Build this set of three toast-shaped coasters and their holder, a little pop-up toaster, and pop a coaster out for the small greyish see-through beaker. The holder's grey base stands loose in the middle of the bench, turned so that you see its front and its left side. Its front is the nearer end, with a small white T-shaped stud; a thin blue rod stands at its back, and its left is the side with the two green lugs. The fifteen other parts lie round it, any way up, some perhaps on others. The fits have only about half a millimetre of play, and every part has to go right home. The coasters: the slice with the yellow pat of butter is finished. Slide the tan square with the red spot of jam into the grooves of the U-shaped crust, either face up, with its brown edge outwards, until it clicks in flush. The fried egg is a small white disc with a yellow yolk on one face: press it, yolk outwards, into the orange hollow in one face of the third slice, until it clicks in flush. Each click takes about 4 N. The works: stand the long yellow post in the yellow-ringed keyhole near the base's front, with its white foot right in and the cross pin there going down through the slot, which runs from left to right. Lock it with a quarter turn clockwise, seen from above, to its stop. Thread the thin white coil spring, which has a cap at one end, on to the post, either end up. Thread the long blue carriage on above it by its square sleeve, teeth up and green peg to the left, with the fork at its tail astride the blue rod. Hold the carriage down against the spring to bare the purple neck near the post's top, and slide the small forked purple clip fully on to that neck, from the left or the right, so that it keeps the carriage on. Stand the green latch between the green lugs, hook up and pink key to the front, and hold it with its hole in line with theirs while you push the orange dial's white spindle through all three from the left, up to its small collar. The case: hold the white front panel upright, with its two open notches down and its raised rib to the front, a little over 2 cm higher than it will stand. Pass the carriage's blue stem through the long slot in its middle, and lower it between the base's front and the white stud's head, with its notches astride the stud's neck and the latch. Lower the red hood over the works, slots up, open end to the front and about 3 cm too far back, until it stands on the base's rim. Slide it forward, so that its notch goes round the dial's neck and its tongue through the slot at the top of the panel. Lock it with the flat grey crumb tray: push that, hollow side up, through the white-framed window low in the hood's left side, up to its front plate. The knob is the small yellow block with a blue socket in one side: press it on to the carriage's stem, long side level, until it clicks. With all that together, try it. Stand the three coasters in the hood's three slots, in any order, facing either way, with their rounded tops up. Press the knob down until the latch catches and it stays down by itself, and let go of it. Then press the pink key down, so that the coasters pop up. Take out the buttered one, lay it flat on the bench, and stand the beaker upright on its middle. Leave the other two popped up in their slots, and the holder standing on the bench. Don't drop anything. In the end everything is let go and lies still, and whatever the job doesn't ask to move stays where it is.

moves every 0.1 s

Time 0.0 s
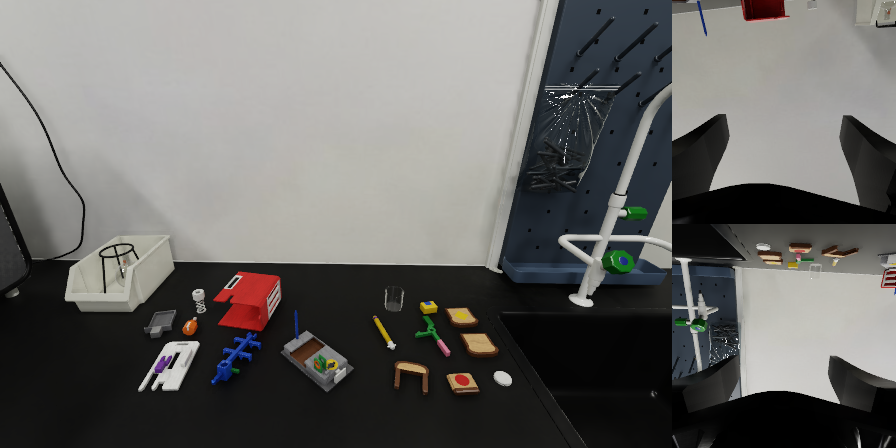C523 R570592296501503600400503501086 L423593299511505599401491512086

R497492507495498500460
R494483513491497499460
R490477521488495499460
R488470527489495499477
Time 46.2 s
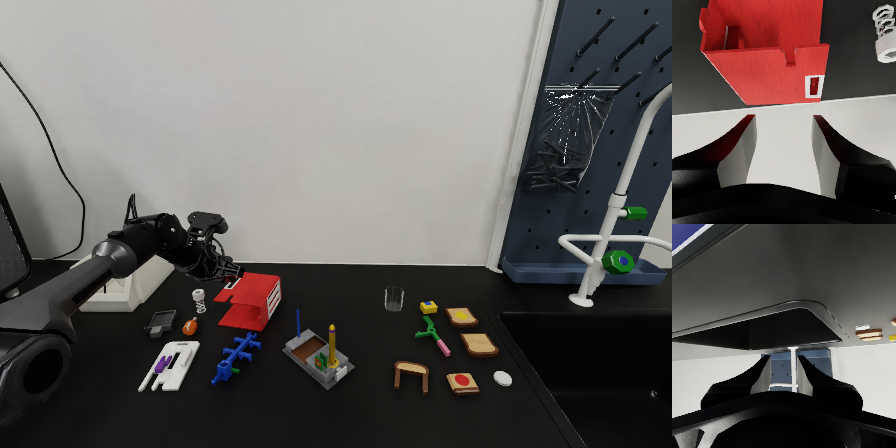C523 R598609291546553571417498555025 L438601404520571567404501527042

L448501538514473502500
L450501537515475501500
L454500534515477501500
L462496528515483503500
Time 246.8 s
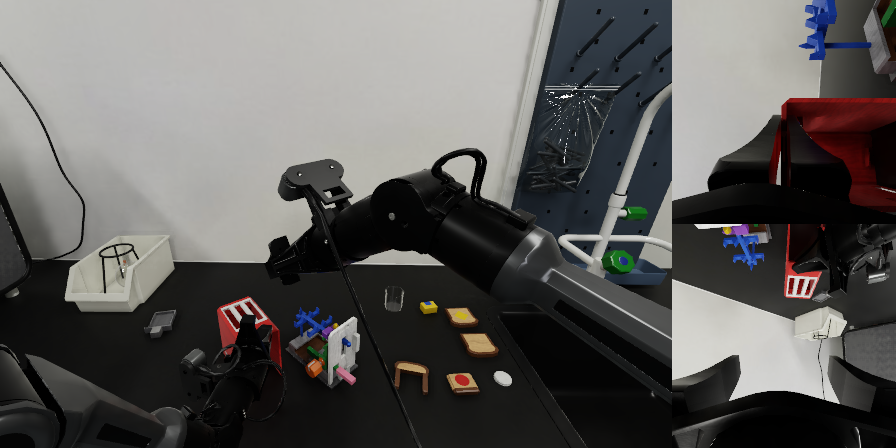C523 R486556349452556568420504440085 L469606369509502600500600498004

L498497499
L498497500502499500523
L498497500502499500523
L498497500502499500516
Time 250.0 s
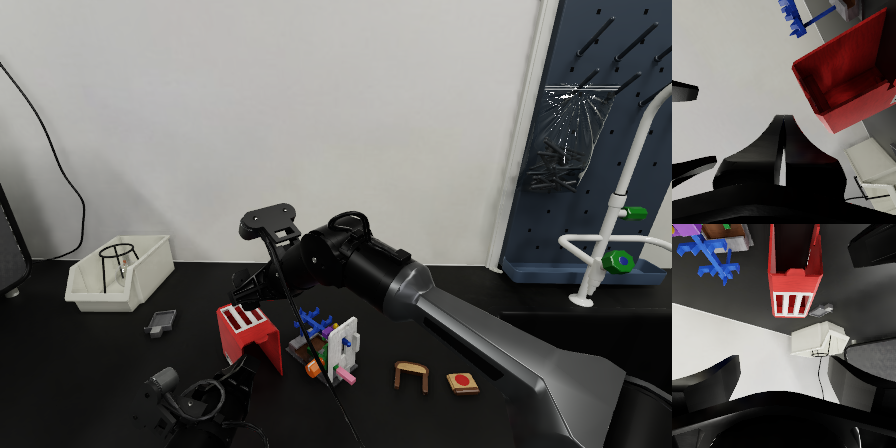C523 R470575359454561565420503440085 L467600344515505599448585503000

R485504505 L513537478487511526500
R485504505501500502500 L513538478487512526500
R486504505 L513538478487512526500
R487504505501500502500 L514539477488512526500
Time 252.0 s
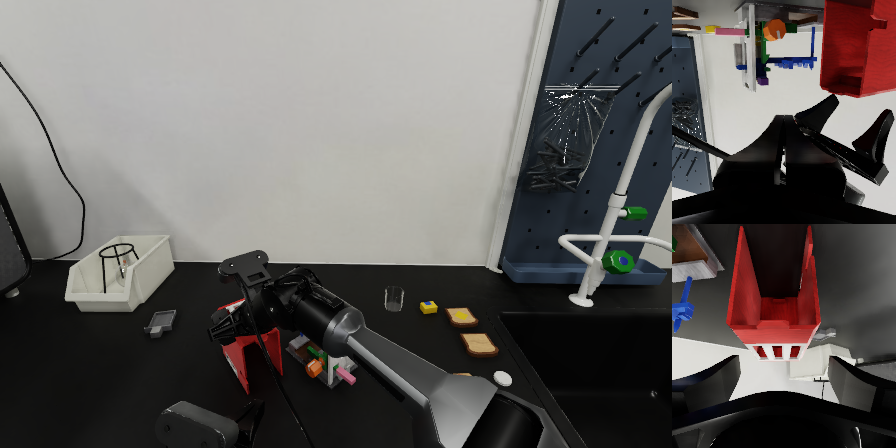C523 R457599367456565562418501442085 L475605329534515593406500535000

R499488497 L504534490485504507500
R499486497 L504534490485504506500
R499486497 L504534491485503505500
R499486497 L504534491485503505500
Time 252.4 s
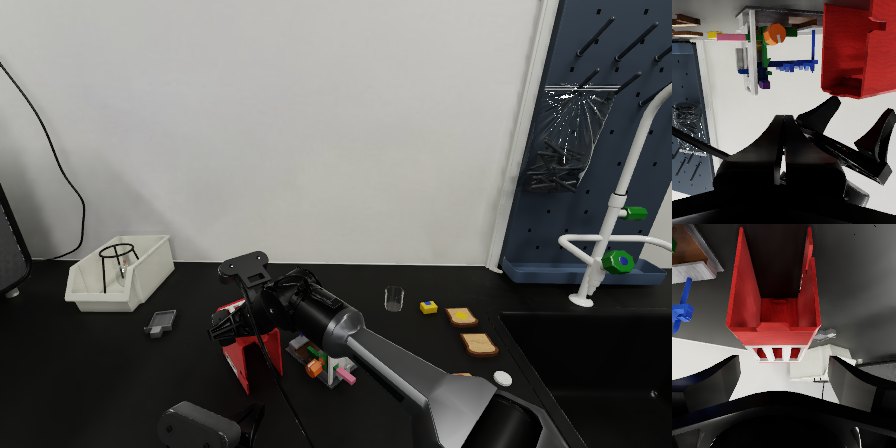C523 R457599367456565562418501442085 L475606328534517592406499535000

R499486496 L504531491486503504500
R499486497 L503527492488503504500
R499487497 L502523494490502503500
R500489497 L502518495492502502500
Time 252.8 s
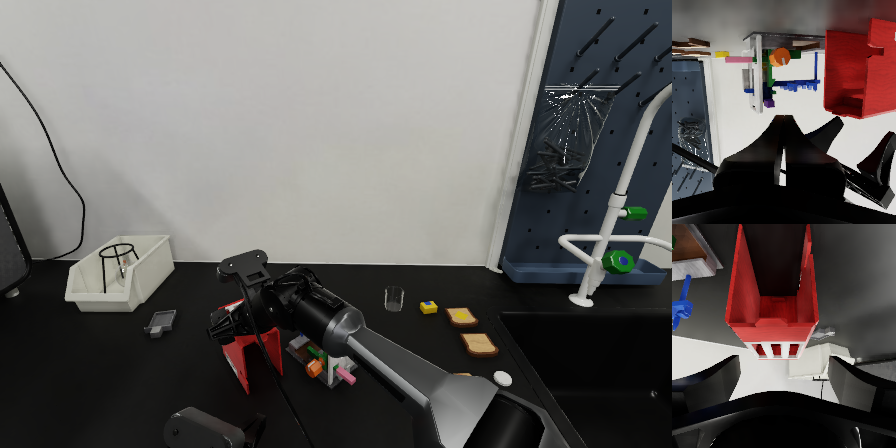C523 R457598366456564563419501442085 L475612327535525590407499537000

R500491498 L502512496495501501500
R500495499 L501506498497501501500
L501502499
hold
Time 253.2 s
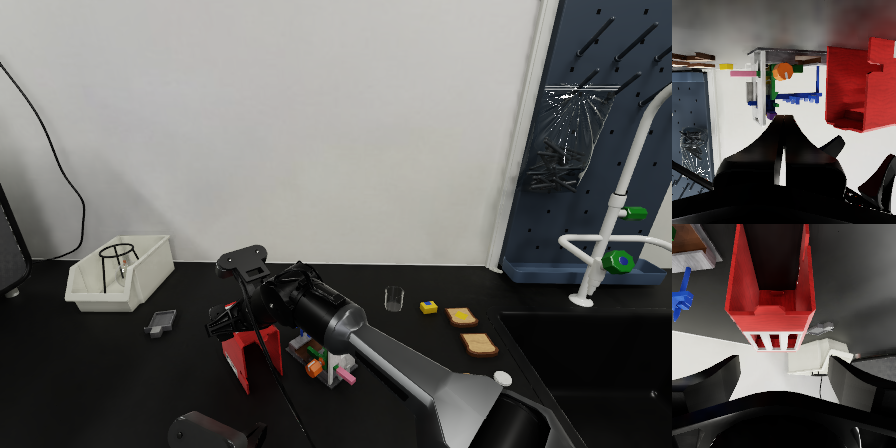C523 R457596366455563563419501442085 L475614326536529589407500537000

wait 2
R500502500
R501502500
R500503500
R500503500
R500502500
R500502500
R501502500
hold
R500502500
hold
R501508507
R501513512499501499500
R502516516
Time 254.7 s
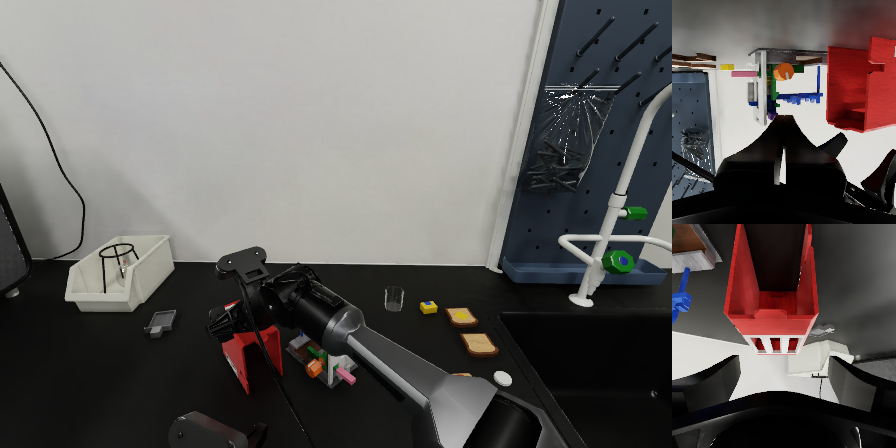C523 R457597367455563563419501441085 L476614326536529589407500538000

R503512513
R503510509
R502508505
R501507504
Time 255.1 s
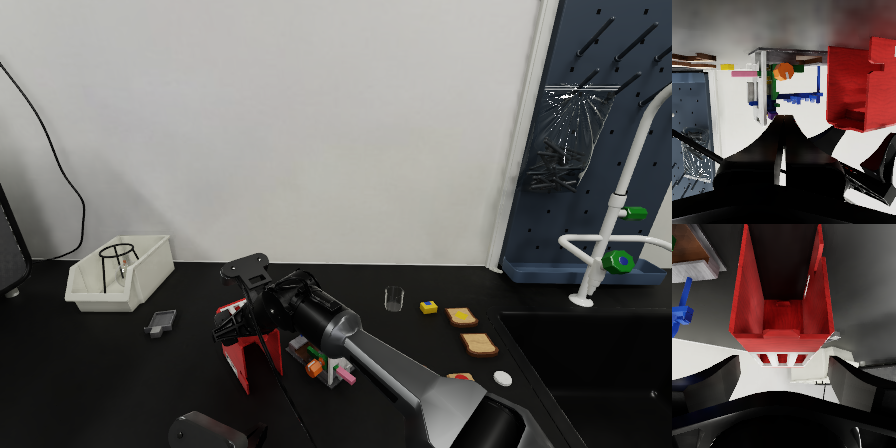C523 R457602370457565563419502442085 L476614326536529589407500538000

R500506504
R500504504
R500504504
R501507504
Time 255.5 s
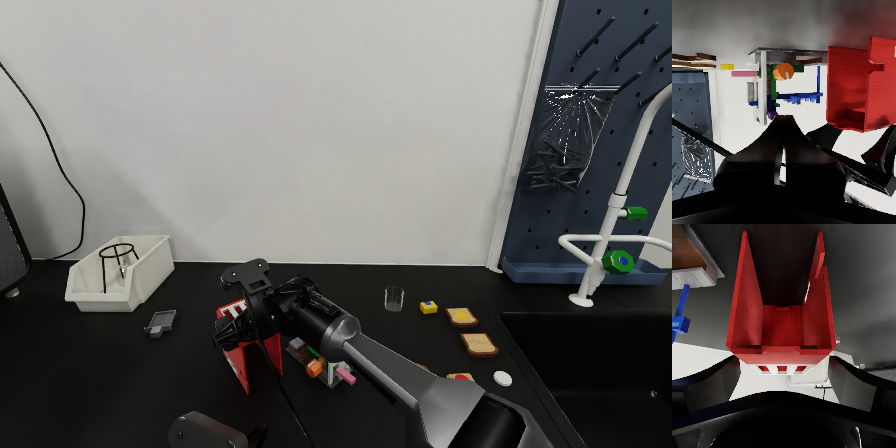C523 R457605370457565562419502442085 L476614326536529589407500538000

R501506503
R501502503
R501497504
R501493504502501502500
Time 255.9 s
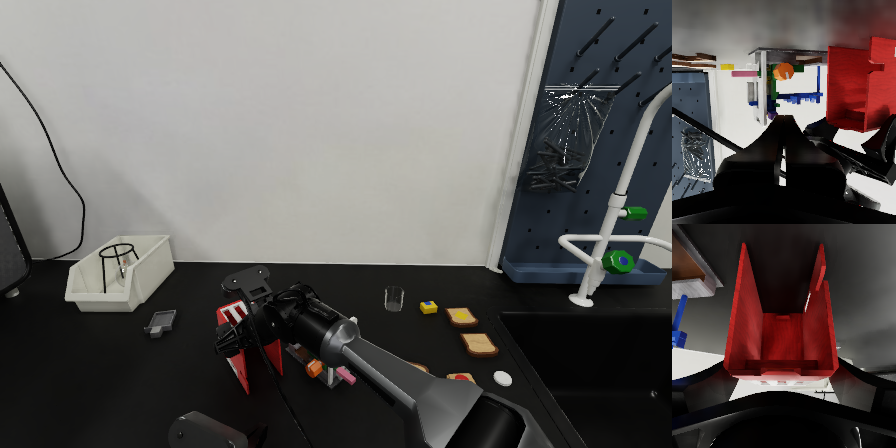C523 R457608369457566562419502441085 L476614326536529589407500538000

R501493504
R501493504
R501493503
R501494503
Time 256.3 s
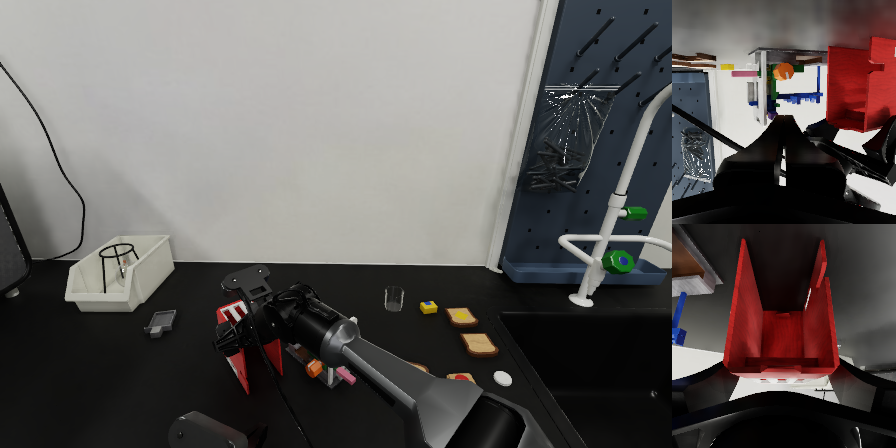C523 R457607370457565562419502442085 L476614326536529589407500538000

R502495502
R501496502
R501497501
R500498500
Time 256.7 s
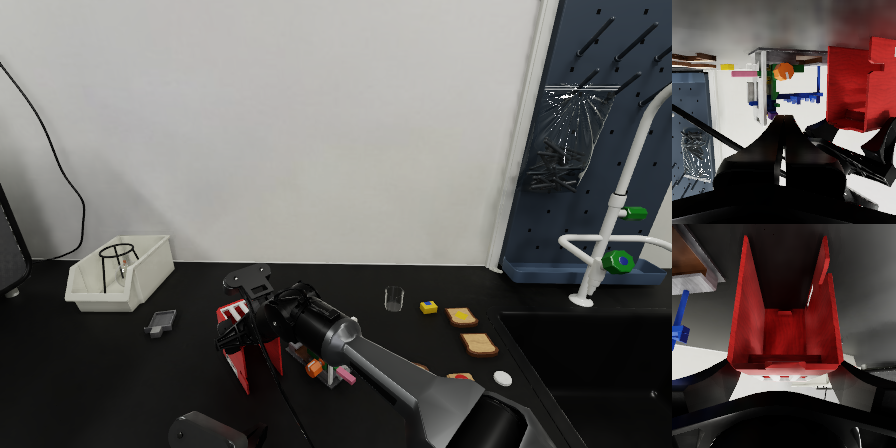C523 R457607370457564563418502442085 L476614326536529589407500538000

hold
R500499500500500500460
R499500500500500500460
R500500500500500500460
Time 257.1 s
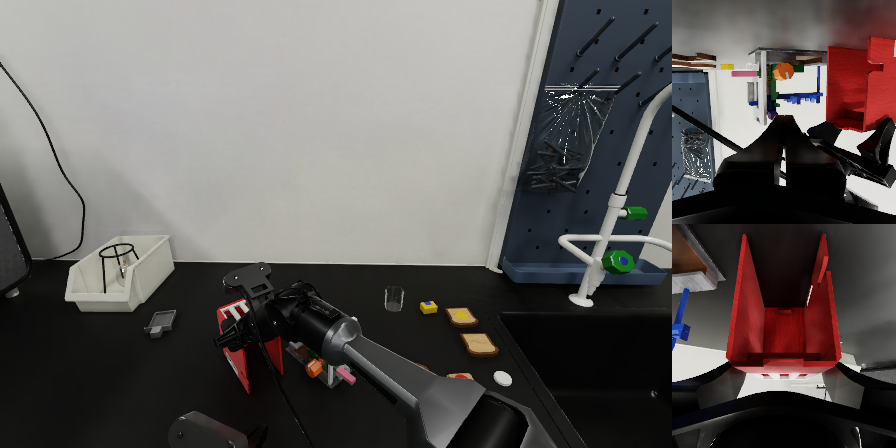C523 R457606370457564563418502442074 L476614326536529589407500538000

R500500500500500500460
R500500500500500500460
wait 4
R500488499 L506498501
R500477499 L512496503
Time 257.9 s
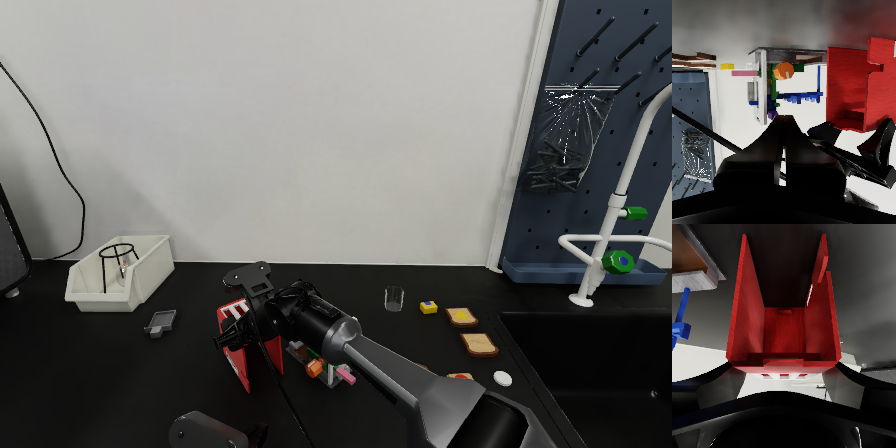C523 R457605370457564563418502442074 L476613326536529589407499538000

R501464500502500502490 L516495504501500499500
R502457500504500505490 L518496503
R503457500505499505490 L518499502
R506453501506499506490 L518500503500500499500
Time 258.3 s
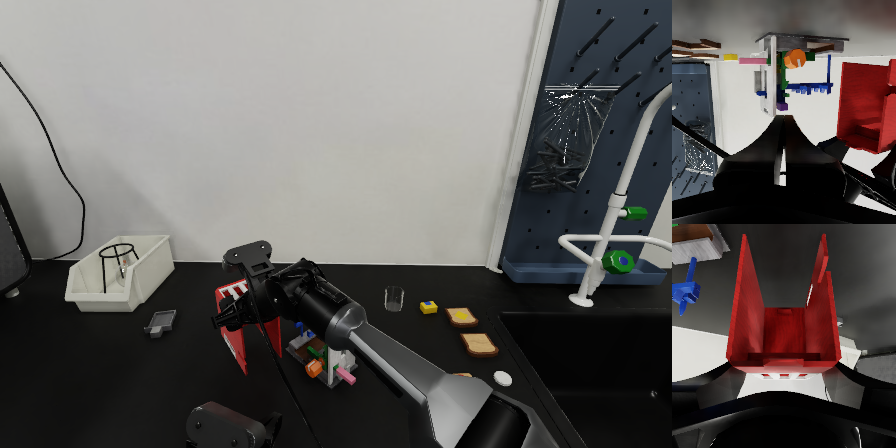C523 R458594371455561566418501443074 L481611328536526589407500538000

R509447502507500507490 L518501503
R511445502507500507490 L518500503
R507459501506500506490 L514500502
R512462502506497505490 L515501501499501499500
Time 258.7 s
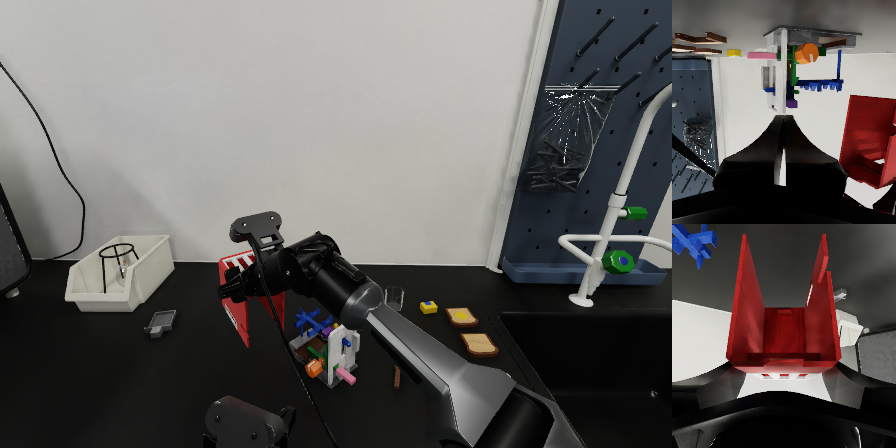C523 R461580372453554570417500444074 L486610329536525590407501537000

R516463503506494504490 L518501502
R516466505506494504490 L519501502499502499500
R522466507506494504490 L522500502
R527469508506493503490 L525501503500502499500
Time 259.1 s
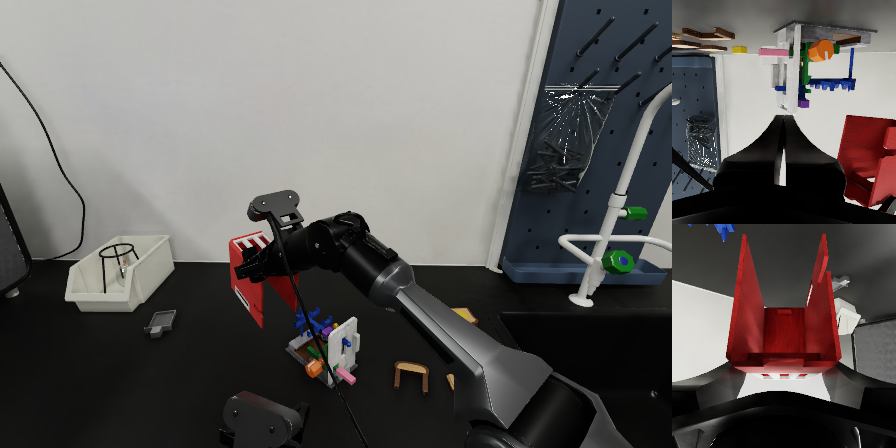C523 R469571374448550569421501439074 L491609330537524589408502538000

R532476509506493503490 L528501503
R534482510505493502490 L529502504500501499500
R531492510504494502490 L529503504
R526499508502495502490 L528504504
